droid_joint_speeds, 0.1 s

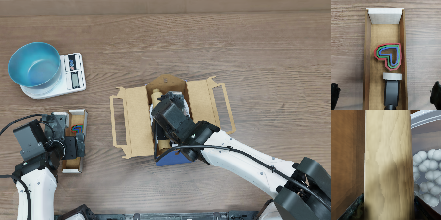R joints 49 93 56 -15 7 44, 292 39 110, 49 38 -78, 12 -92 -37, 36. L joints 25 64 29 -24 14 21, 253 322 81, 55 -1 -84, -1 -100 1, 82. Camera 26 22 900, 36 0 -93, -2 -100 -1

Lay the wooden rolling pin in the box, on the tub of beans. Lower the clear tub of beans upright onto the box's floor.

[0.00, 0.00, 0.00, 0.01, -0.01, 0.00, 0.46, -0.23, 0.60, 0.18, -0.02, -0.30, -0.11, 0.10]
